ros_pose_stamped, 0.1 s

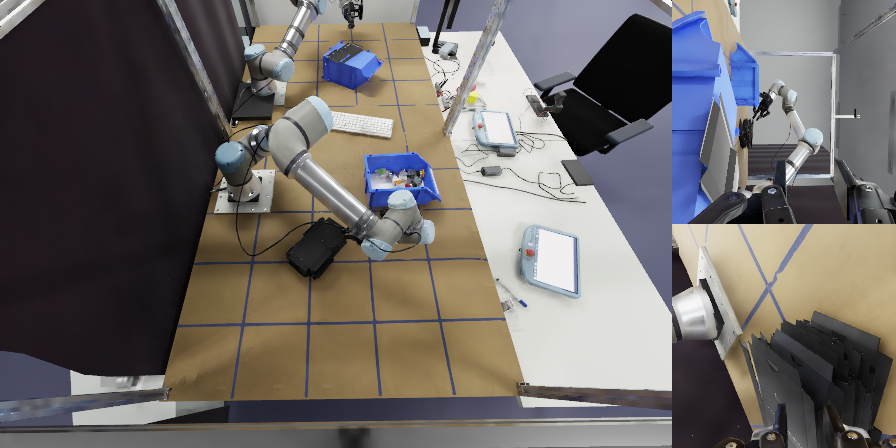R 457 -657 108, -79 29 -54, 41 -39 -82, 28. L 537 697 233, 15 -99 8, 4 8 100, 35. Camera 421 -1131 1018, 0 49 -87, 100 -1 -1
right_pose: {position: {x: 0.4575, y: -0.6574, z: 0.1078}, orientation: {x: -0.770, y: -0.418, z: 0.321, w: 0.359}}
right_gripper: {position: 0.0280}
left_pose: {position: {x: 0.5370, y: 0.6966, z: 0.2331}, orientation: {x: 0.676, y: 0.068, z: 0.035, w: 0.733}}
left_gripper: {position: 0.0354}

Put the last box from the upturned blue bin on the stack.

right_pose: {position: {x: 0.4731, y: -0.6711, z: 0.1098}, orientation: {x: -0.782, y: -0.418, z: 0.315, w: 0.338}}
right_gripper: {position: 0.0278}
left_pose: {position: {x: 0.5369, y: 0.6966, z: 0.2330}, orientation: {x: 0.676, y: 0.068, z: 0.035, w: 0.733}}
left_gripper: {position: 0.0355}
